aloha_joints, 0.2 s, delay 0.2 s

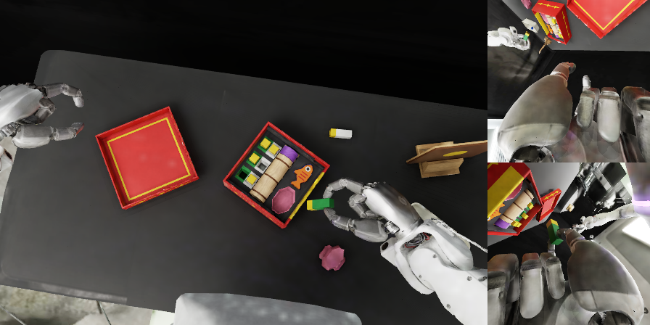R joints 72 -64 -13 104 -61 -21 23, 363 -98 202, -13 87 -47, -99 -9 11, 14, tips -45 -83 192, -44 -107 194, -26 -77 96, -8 -80 90, 10 -87 79. L joints 10 -100 65 95 -60 -3 21, 433 391 270, 19 -62 -76, 96 29 0, 30, tips -48 76 194, -46 114 194, -25 79 99, -6 81 93, 14 87 84. Camera 257 46 1030, 19 3 -98, 18 -98 0
[0.167, -1.740, 1.132, 1.653, -1.054, -0.055, 0.373, 0.31, -0.048, 0.076, 0.194, -0.046, 0.114, 0.194, -0.025, 0.079, 0.099, -0.006, 0.081, 0.093, 0.014, 0.087, 0.084, 1.265, -1.123, -0.231, 1.815, -1.066, -0.359, 0.398, 0.15, -0.045, -0.083, 0.192, -0.044, -0.107, 0.194, -0.026, -0.077, 0.096, -0.008, -0.080, 0.090, 0.010, -0.087, 0.079]

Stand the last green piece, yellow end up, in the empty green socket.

[0.167, -1.740, 1.132, 1.653, -1.054, -0.055, 0.373, 0.33, -0.048, 0.076, 0.194, -0.046, 0.114, 0.194, -0.025, 0.079, 0.099, -0.006, 0.081, 0.093, 0.014, 0.087, 0.084, 0.990, -0.905, 0.066, 1.742, -0.770, -0.410, 0.510, 0.00, -0.045, -0.083, 0.193, -0.043, -0.106, 0.194, -0.026, -0.077, 0.096, -0.008, -0.080, 0.090, 0.010, -0.087, 0.079]
